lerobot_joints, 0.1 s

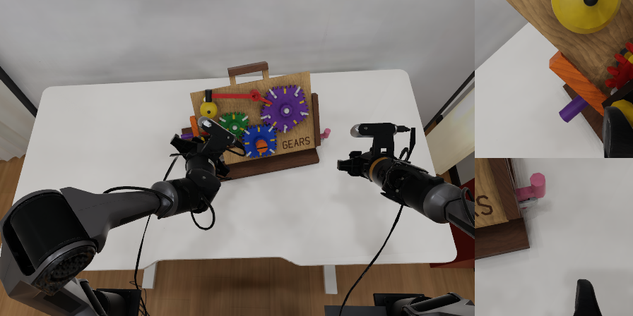R joints 15 87 -33 -58 11 71, 329 -254 167, 56 -1 -83, -1 -100 0, 39. L joints -48 106 -50 85 43 -81, 367 125 184, 76 15 -63, -32 -77 -56, 17. Camera 14 -10 873, 41 6 -91, 2 -100 -6
{"right_j1.pos": 15.1, "right_j2.pos": 86.9, "right_j3.pos": -33.4, "right_j4.pos": -57.8, "right_j5.pos": 11.0, "right_j6.pos": 71.2, "right_grip.pos": 39, "left_j1.pos": -47.7, "left_j2.pos": 105.9, "left_j3.pos": -50.1, "left_j4.pos": 85.2, "left_j5.pos": 42.8, "left_j6.pos": -80.9, "left_grip.pos": 17}

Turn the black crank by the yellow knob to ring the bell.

{"right_j1.pos": 15.1, "right_j2.pos": 86.9, "right_j3.pos": -33.4, "right_j4.pos": -57.8, "right_j5.pos": 11.0, "right_j6.pos": 71.2, "right_grip.pos": 40, "left_j1.pos": -46.1, "left_j2.pos": 105.4, "left_j3.pos": -54.0, "left_j4.pos": 82.2, "left_j5.pos": 42.0, "left_j6.pos": -75.9, "left_grip.pos": 14}
